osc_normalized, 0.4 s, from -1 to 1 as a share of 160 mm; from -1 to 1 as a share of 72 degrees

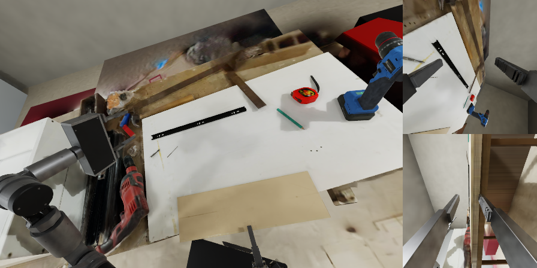R 284 -50 26, 93 37 0, 0 1 -100, 34. L 511 384 202, 81 -7 -58, 58 2 82, 92. Camera 297 -35 606, 43 31 -85, 21 -95 -23

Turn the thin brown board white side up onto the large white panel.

[0.063, 0.009, 0.009, 0.000, 0.000, 0.007, 1.00, 0.000, 0.000, 0.000, 0.000, 0.000, 0.000, -1.00]
